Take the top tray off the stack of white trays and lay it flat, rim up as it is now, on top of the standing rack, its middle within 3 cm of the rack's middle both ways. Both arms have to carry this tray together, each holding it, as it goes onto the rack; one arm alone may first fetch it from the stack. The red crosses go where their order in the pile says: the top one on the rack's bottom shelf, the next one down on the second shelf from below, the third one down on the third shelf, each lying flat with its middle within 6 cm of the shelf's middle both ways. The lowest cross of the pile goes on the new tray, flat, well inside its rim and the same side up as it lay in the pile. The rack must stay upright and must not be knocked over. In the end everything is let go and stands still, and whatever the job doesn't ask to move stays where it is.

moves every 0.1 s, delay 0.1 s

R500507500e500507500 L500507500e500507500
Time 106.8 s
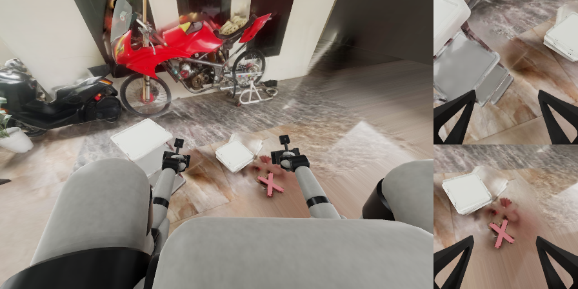C545 R591657383516565574597477499089e576605266 L445662383486568572597524496089e455606267

R498512502e500514501 L499513501e500514500
R498518502e500519501 L499519501e500519500
R499520501e500521501 L499520501e500521500
R499521501e500522500 L499520501e500521500
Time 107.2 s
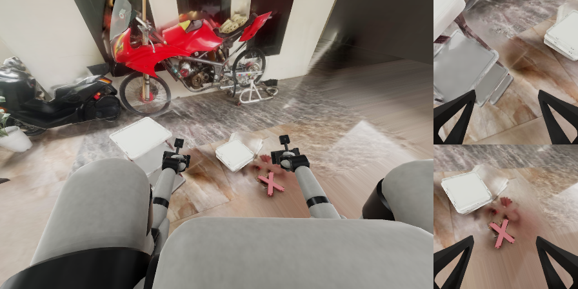C545 R591657383516565574597477499089e576605266 L445662383486568572597524496089e455606267

R499520501e500522501 L499521501e500522500
R498520501e500522501 L499521501e500522500
R498520501e500521501 L500520501e500521500
R499520501e500521501 L500521501e500521500
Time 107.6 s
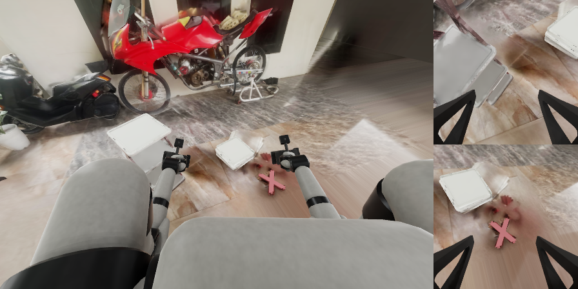C545 R591657383516565574597477499089e576605266 L445662383486568572597524496089e455605267

R499520501e500521501 L500521501e500521500
R499520501e500522501 L500521500e500522500
R499520501e500522501 L499521501e500522500
R499520501e500522501 L499521501e500522500
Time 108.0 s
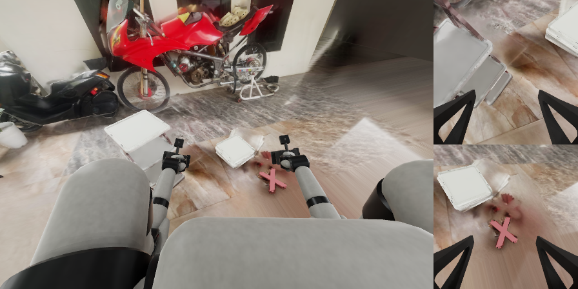C545 R591657383516565574597477499089e576605266 L445662383486568572597524496089e455605267

R499521501e500522501 L500521501e500522500
R499521501e500521501 L500520501e500522500
R498520501e500521501 L499520501e500521500
R499519502e500521501 L500521500e500521500
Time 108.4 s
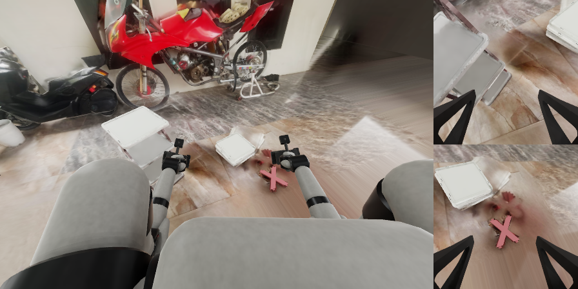C545 R591657383516565574597477499089e576605266 L445662383486568572597524496089e455606267

R499520501e500522501 L500521501e500522500
R498521501e500522501 L499521501e500522500
R499520501e500522501 L500522500e500522500
R499520501e500521501 L500521501e500521500
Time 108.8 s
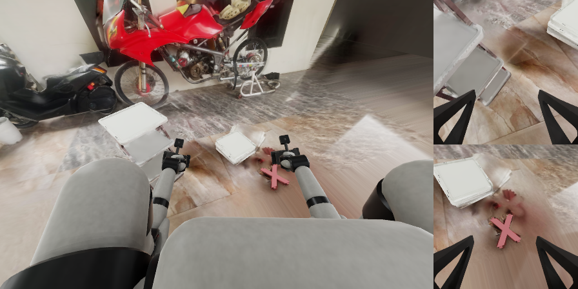C545 R591657383516565574597477499089e576605266 L445662383486568572597524496089e455605267

R499520501e500521501 L499521501e500521500
R499520502e500522501 L499520501e500522500
R499520501e500522501 L500521501e500522500
R498520501e500522501 L500521501e500522500
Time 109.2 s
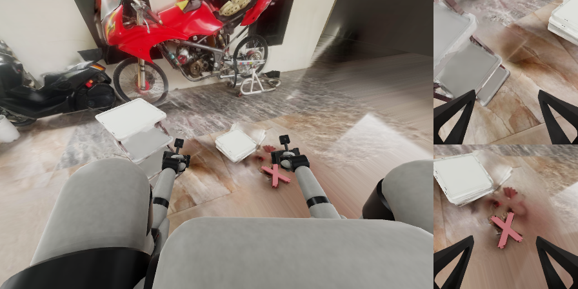C545 R591657383516565574597477499089e576605266 L445662383486568572597524496089e455605267

R499520501e500521501 L500521501e500521500
R499520501e500521501 L500520501e500521500
R499520501e500521501 L499520501e500521500
R499520502e500522501 L499520501e500522500
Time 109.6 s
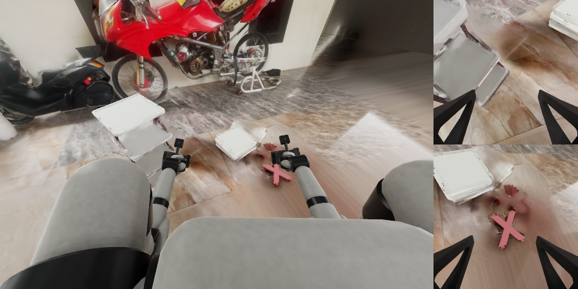C545 R591657383516565574597477499089e576605266 L445662383486568572597524496089e455606267

R498520502e500522501 L500521501e500522500
R498520501e500522501 L500522500e500522500
R499520501e500522500 L499521500e500521500
R499520501e500521501 L499521501e500521500
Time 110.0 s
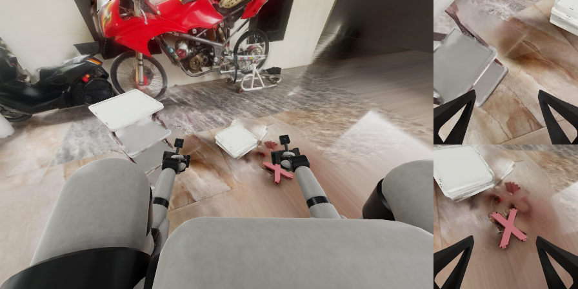C545 R591657383516565574597477499089e576605266 L445662383486568572597524496089e455605267

R498520501e500521501 L499522500e500521500
R499520502e500522501 L500520501e500522500
R500520502e500522501 L499521501e500522500
R499520501e500522501 L499521500e500522500
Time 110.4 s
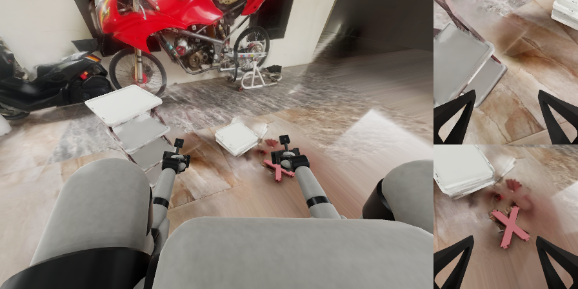C545 R591657383516565574597477499089e576605266 L445662383486568572597524496089e455605267

R498521501e500522500 L500521500e500521500
R498520501e500521501 L500522500e500521500
R499520501e500522501 L499521500e500521501
R499520501e500522501 L499521501e500522500
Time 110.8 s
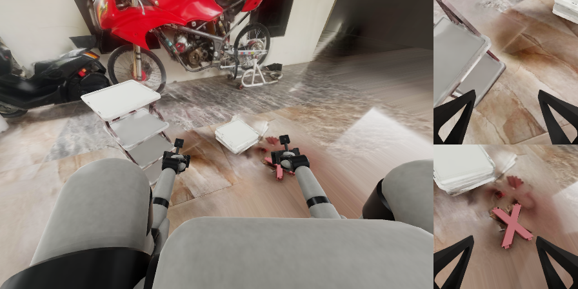C545 R591657383516565574597477499089e576605266 L445662383486568572597524496089e455606267

R498520502e500522501 L499521501e500522500
R499520501e500522501 L499521501e500522500
R499520501e500521501 L500521501e500521500
R498520501e500521501 L500521501e500521500
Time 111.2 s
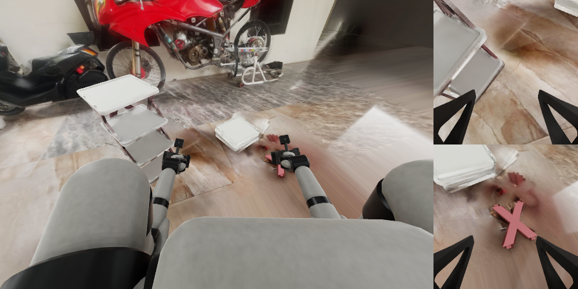C545 R591657383516565574597477499089e576605266 L445662383486568572597524496089e455605267

R499520501e500521501 L500520501e500521500
R499520501e500522501 L499521501e500522500
R499520502e500522501 L499521501e500522500
R499521501e500522501 L500520501e500522500
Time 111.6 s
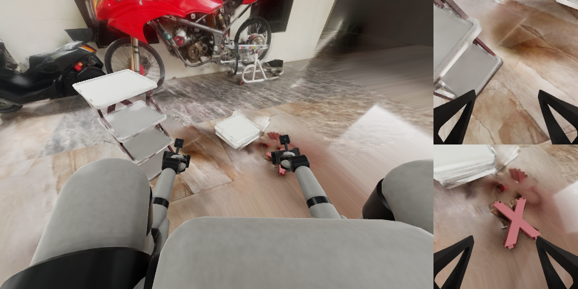C545 R591657383516565574597477499089e576605266 L445662383486568572597524496089e455605267

R498520501e500521501 L500520501e500521500
R498520501e500521501 L500521501e500521500
R499519502e500521501 L500521501e500521500
R500519502e500522501 L499520501e500522500
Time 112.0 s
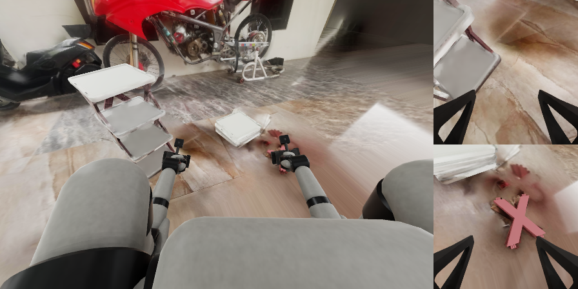C545 R591657383516565574597477499089e576605266 L445662383486568572597524496089e455605267

R499520501e500522501 L499521501e500522500
R498521501e500522500 L500521501e500522500
R499514501e500515501 L500515501e500515500
R499508501e500509501 L500509501e500509500
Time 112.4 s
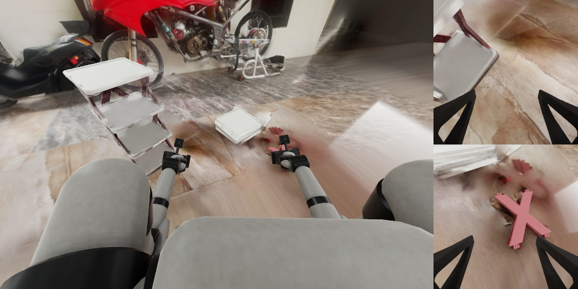C545 R591657383516565574597477499089e576605266 L445662383486568572597524496089e455605267

R499503502e500505501 L500504501e500505500
R499503501e500505501 L500503501e500505500
R499503501e500505500 L500502501e499505500
R498502502e500506500 L500503501e498506500
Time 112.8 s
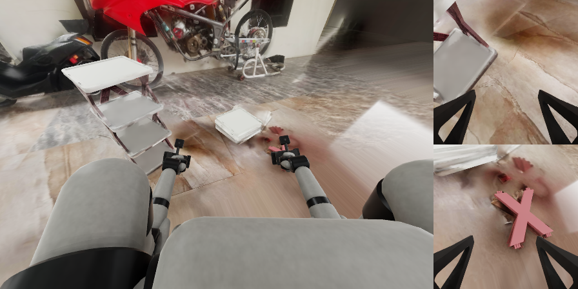C545 R591658383516565574597476499089e576605266 L445663382486569571597524496089e455606267

R497503501e501507500 L500503501e498507500
R498503501e500507500 L499504501e499506500
R498501502e500505501 L499502501e500505500
R497501502e500505501 L499502501e499505500
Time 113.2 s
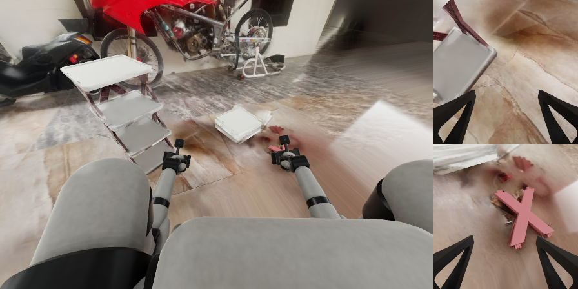C545 R591658383516565574597476499089e576605266 L446663382486569571597524496089e455606267

R498502502e501505500 L499502501e499505500
R498503501e501506500 L499503501e498506500
R498503501e500506500 L499504501e499506500
R498502501e500505500 L499502501e499505500
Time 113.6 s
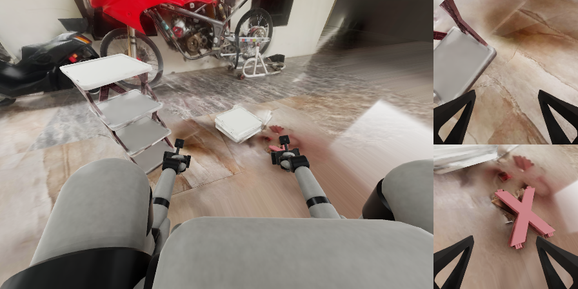C545 R591658383516565574597476499089e576605266 L446663382486569571597524496089e455606267

R498502502e500505501 L499502501e499505500
R498501502e501505500 L499502501e498505500
R498501501e501505500 Le498504500
R497500501e500504500 Le499503500
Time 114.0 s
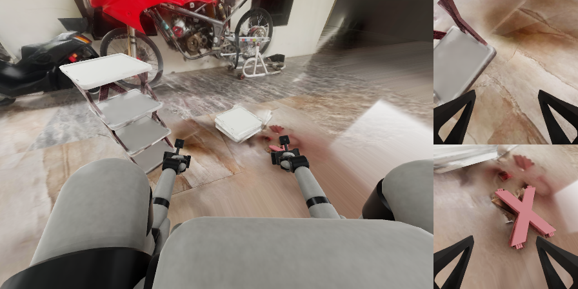C545 R591658383517565574597476499089e576604266 L446663382486569571597524496089e455605267

R498498501e500501501 Le500501500
R498498502e500500501 L499498501e500500500
R498499501
hold
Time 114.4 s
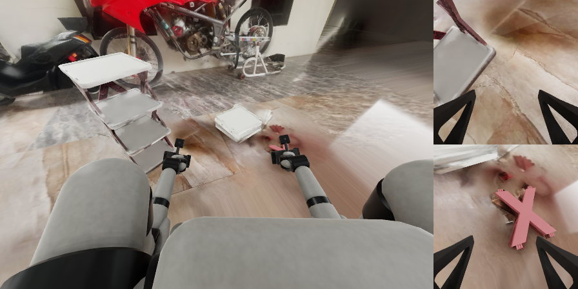C545 R591657384516565574597477499089e576605266 L446662383486568572597524496089e455606267

hold
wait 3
R500507500e500508500 L500508500e500508500
R501514500e500515500 L500515500e500515500
R500515500e500514500 L500515500e500514500
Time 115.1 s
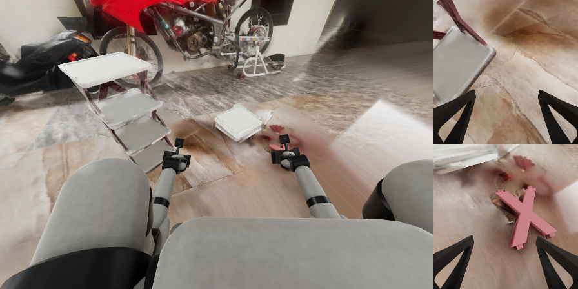C545 R591656384516565575597477499089e576604266 L446662383486568572597524496089e455605267

R500511500e500509500 L500510500e500509500
R500506500e500506500 L500505500e500506500
R501506499e500505500 L500505500e500505500
R500506500e501506500 L500506500e500506500
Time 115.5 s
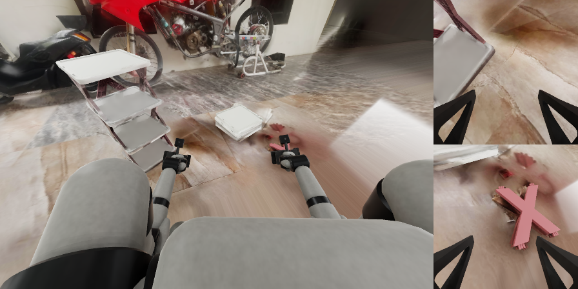C545 R591657384516565574597477499089e576605266 L446662383486568572597524496089e455606267

R499506500e501507500 L500506500e499507500
R500506500e500506500 L500506500e500506500
R500505500e500505500 L500504500e500505500
R500505500e500505500 L501505500e500505500
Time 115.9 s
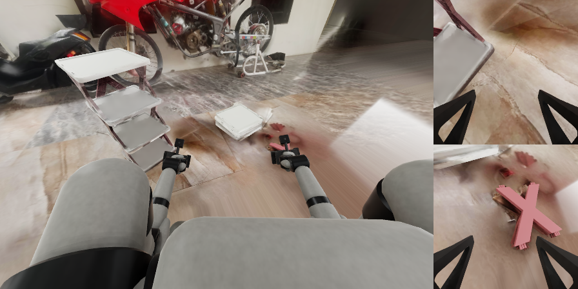C545 R591657384516565574597477499089e576605266 L446662383486569571597524496089e455606267

R500505500e501506500 L501504500e500506500
R500505500e501507500 L500505500e499507500
R500505500e500506500 L501505500e500506500
R500504500e500505500 L500505500e500505500
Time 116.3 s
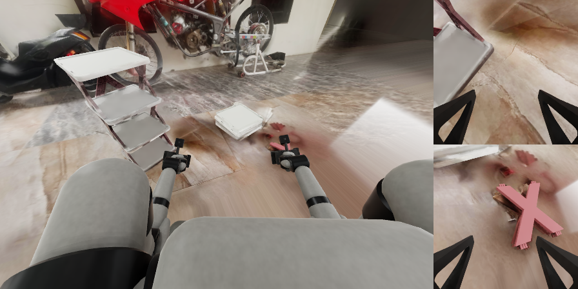C545 R591657383516565574597477499089e576605266 L446662383486568572597524496089e455605267

R500504500e500505500 L500505500e500505500
R500504500e501504500 L501504500e500504500
R500503500e501504500 L501503500e499504500
R501503500e501505500 L500502500e499504500
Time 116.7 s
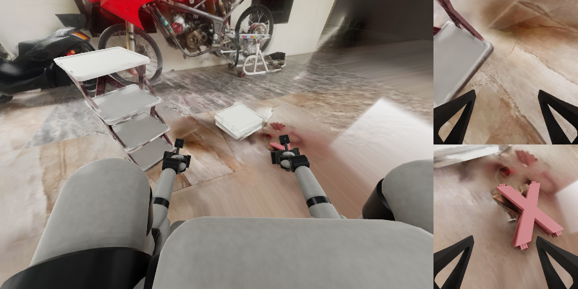C545 R591657384516565574597477499089e576605266 L446662383486568572597524496089e455606267

R500503500e501505500 L500503500e499504500
R500503500e501505500 L500502500e499504500
R500502500 L500502500
hold
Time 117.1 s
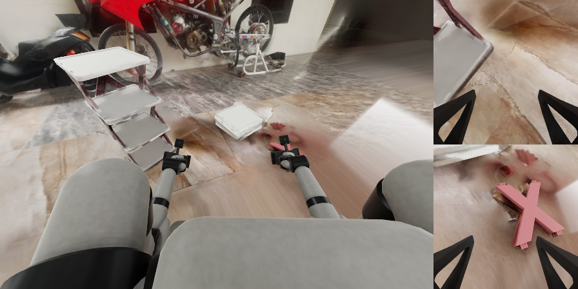C545 R591658383516565574597477499089e576605266 L445663382486569571597524496089e455606267

hold
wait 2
R504500499501500500460 L503500501500501500460
R507498498502500501460 L506500501500501500460
R517492496505501502462 L514497503501502499460
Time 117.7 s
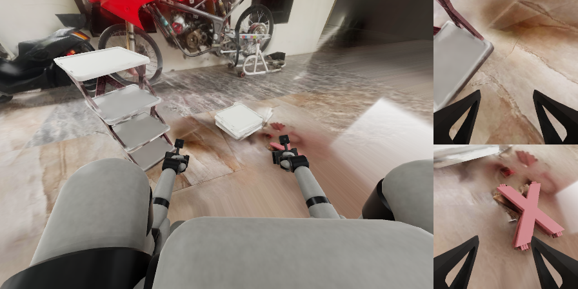C545 R591657384516564575597477499064e576605266 L445663382486568571597524496065e455606267

R526489494507502502483 L524495505501504498460
R536486490510502504500 L536492507501506498462
R541484488512502506500 L541490507501506498478e514504502
R551482482513504508500 L550487507502507497500e517505501
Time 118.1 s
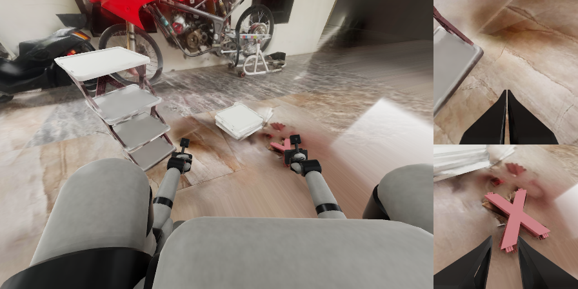C545 R602651382515555582598482494035e579606260 L455661384491568573597523491001e457606268

R553482479515504511500 L557486506502509495500
R554484475516505513500 L562489501500510495500
R554488472515506515500 L559488499500509496500
R548496471513507519500 L558486499501509496500
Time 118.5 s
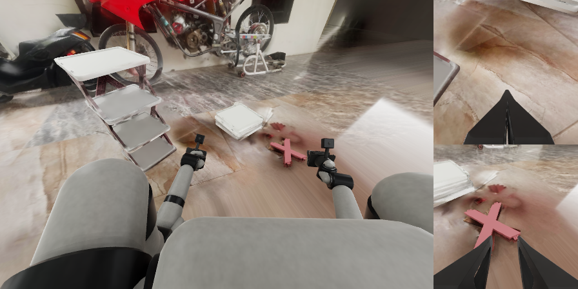C545 R625642373514537592599500485035e581607252 L477656385503567574596519479000e462607268

R545499472513507520500 L556486498501509496500
R538503474512507521500 L553486495501508497500
R536506474511507522500 L552485494501508497500e517503499
R530508477510506522500 L549485492501508497500e517503498
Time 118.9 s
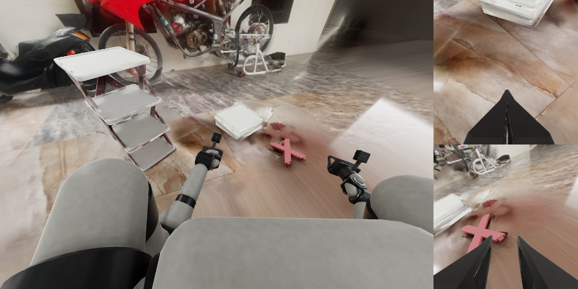C545 R643641361515523596593530478035e580608249 L499651383515566574593515467000e466607269

R527510479508506521500 L548489489500508496500
R520508484507505520500 L544492488499507496500
R517507485507505519500 L538491489499506496500
R513507487506504516500 L532490491500505497500
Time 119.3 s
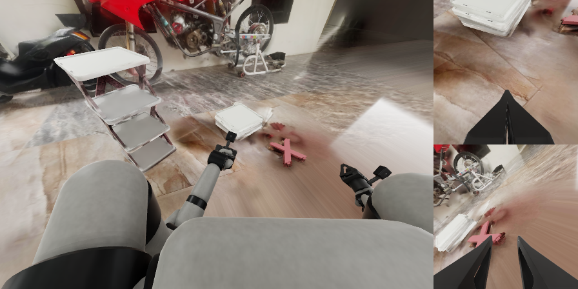C545 R654645352518516597578558476035e580607251 L517646379526565572590511458000e471608268

R510508488505503514500 L529492490500505498500
R507505492504502511500 L522495491499504498500
R505503493504501509500 L518496493499503498500
R504501496503501506500 L512497496
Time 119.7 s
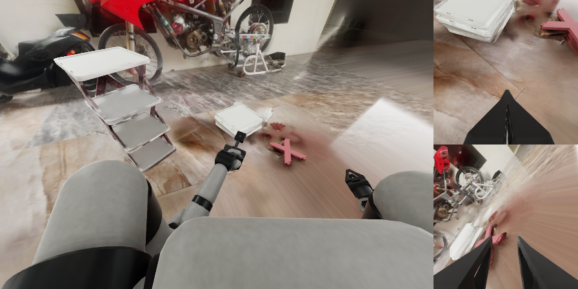C545 R657648347519513597565573477035e581607252 L527643376532564570588508453000e473608269

R503501498502501504500 L510497496
R502499500 L505499497
R501498501 L503500498
hold
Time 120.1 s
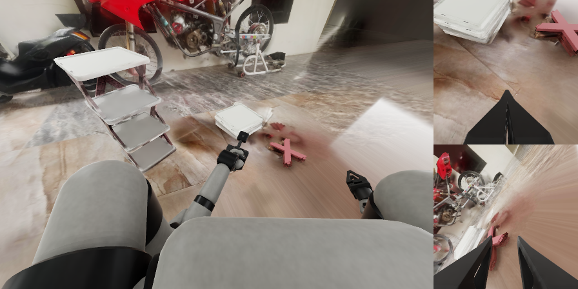C545 R658649346520512597561576478035e581606253 L530643375533564569587507451000e474608269

hold
hold
hold
hold
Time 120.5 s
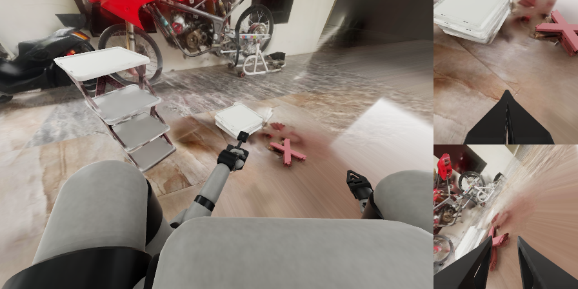C545 R658649346520512597561576478035e581606253 L530643374533564569587507451000e475608269

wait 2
B504498503
B509495507
B513493510
B516492513
B517491513
B518491513
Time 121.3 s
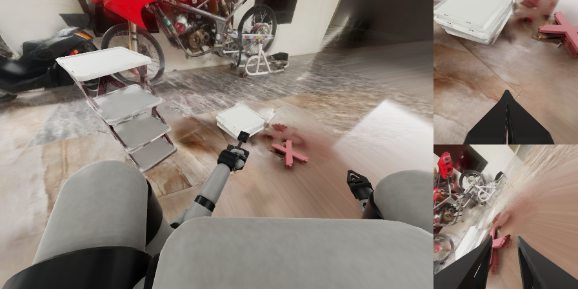C545 R658648346520512597561576478035e581606253 L530643374533564569587507451000e475608269

B518491513
B518491514
B518491514
B517491513
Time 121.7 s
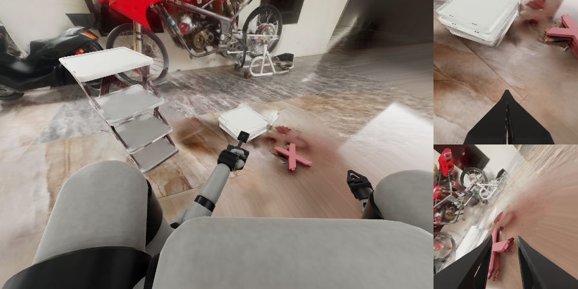C545 R658648346520512597561576478035e581606253 L530642374533564569587507451000e475608268

B517491513
B517491513
B517491513
B518491513
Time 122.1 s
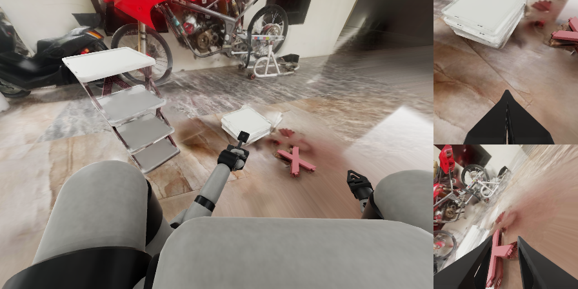C545 R658648346520512597561576478035e581606253 L530642374533564569587507451000e475608268

B518491513
B518491513
B518491514
B517491514
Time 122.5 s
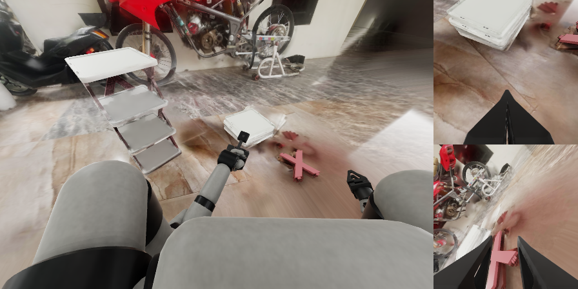C545 R658648346520512597561576478035e581606253 L530642374533564569587507451000e475608268

B517491513
B517491513
B517491513
B517491513
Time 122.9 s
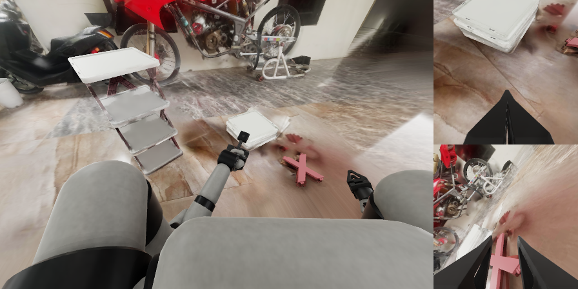C545 R658648346520512597561576478035e581606253 L530642374533564569587507451000e475608268

B518491513
B518491513
B518491513
B517491513
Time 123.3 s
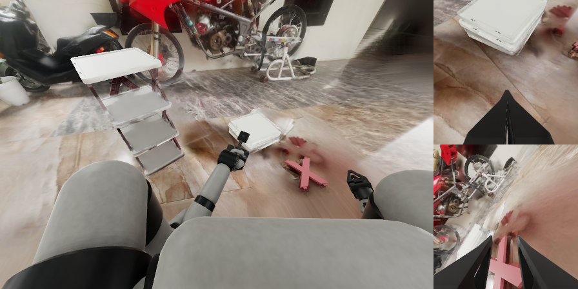C545 R658648346520512597561576478035e581606253 L530642374533564569587507451000e475608268

B517491513
B517491513
B517491514
B517491514
